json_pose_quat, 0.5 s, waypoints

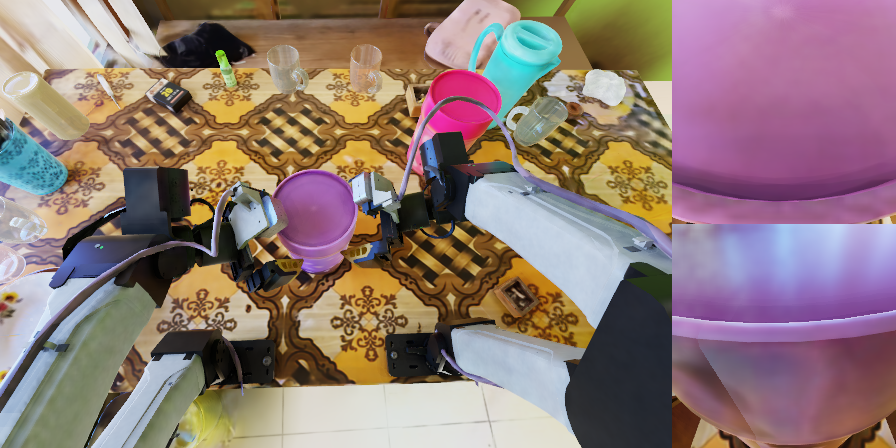R 209 -32 127, -1 92 -39, 100 0 -3, 94. L 189 68 138, 28 -80 -53, -94 -35 3, 94. Camera 30 3 574, 37 -4 -93, -4 -100 2
{"right": {"position": [0.209, -0.032, 0.127], "rotation": [0.398, -0.594, -0.585, -0.382], "gripper": 0.094}, "left": {"position": [0.189, 0.068, 0.138], "rotation": [0.287, 0.723, -0.493, 0.390], "gripper": 0.094}}

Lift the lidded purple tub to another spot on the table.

{"right": {"position": [0.233, 0.003, 0.155], "rotation": [0.420, -0.564, -0.588, -0.399]}, "left": {"position": [0.207, 0.081, 0.160], "rotation": [0.295, 0.688, -0.514, 0.419]}}
